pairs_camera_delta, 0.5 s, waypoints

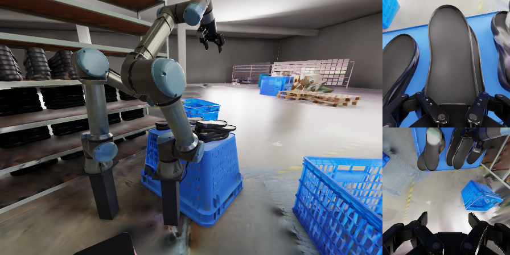R 133 -456 931, 30 48 82, -77 -38 50, 88. L -84 -25 1200, 29 81 51, 60 26 -76, 84. Camera 920, -1 -95 -32

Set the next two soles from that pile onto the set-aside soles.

R: position x=+0 y=+0 z=+0 rotation rx=+0.0 ry=+0.0 rz=+0.1 grip=+1 | L: position x=+33 y=+35 z=-26 rotation rx=-0.5 ry=-0.5 rz=+1.5 grip=+3
